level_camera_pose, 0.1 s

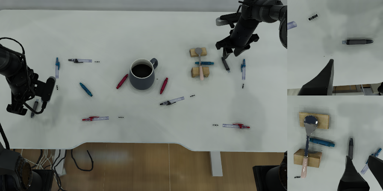R 314 759 517, -1 100 -2, 97 1 25, 36. L -386 757 337, -28 96 3, -13 -1 -99, 93. Camera 826, 0 91 42, 100 0 0
R578690379499600498597501525036 L404689334472596503487499401093

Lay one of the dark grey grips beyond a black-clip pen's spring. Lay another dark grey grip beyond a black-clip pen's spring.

R578696379500600500597500525036 L404696333472596502487498401092
